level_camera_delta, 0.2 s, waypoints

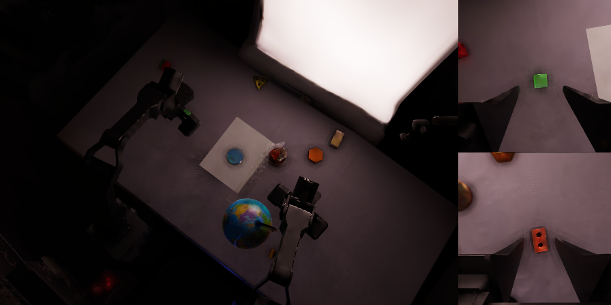R 218 1268 197, 23 94 24, 74 -1 -67, 52. L -151 1237 503, 23 95 22, 68 0 -73, 75. Camera 1297, 0 96 29, 100 0 0

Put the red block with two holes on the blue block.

R500505499500500500499 L500500500500500500501
